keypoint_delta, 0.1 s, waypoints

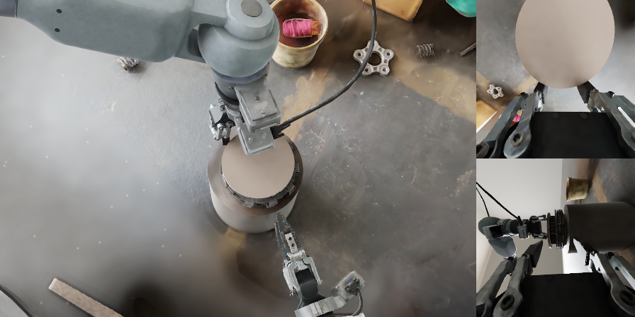R 62 1027 199, -35 0 94, 0 100 0, 64. L 9 1037 337, 3 99 -11, -93 -1 -36, 51. Camera 1204, 0 96 28, 100 0 0

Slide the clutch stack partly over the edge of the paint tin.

R497499510499505500499496500 L510500472510499495502498490
